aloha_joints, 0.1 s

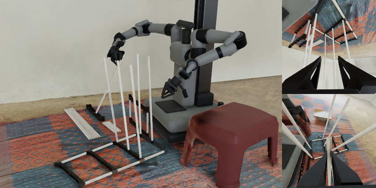R joints -81 61 -70 -105 54 3 -52, 439 -30 510, 7 82 -56, 98 5 19, 11. L joints -96 113 -113 -140 -116 -26 5, 245 234 371, 57 -27 -78, 43 90 0, 48. Camera 915 1701 966, -32 -88 -34, -94 34 0
[-1.681, 1.976, -1.975, -2.445, -2.023, -0.459, 0.088, 0.53, -1.413, 1.059, -1.223, -1.840, 0.938, 0.046, -0.915, 0.12]

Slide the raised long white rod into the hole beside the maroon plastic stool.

[-1.715, 1.964, -1.824, -2.383, -1.948, -0.561, 0.186, 0.53, -1.462, 1.073, -1.167, -1.913, 1.129, 0.090, -0.878, 0.00]
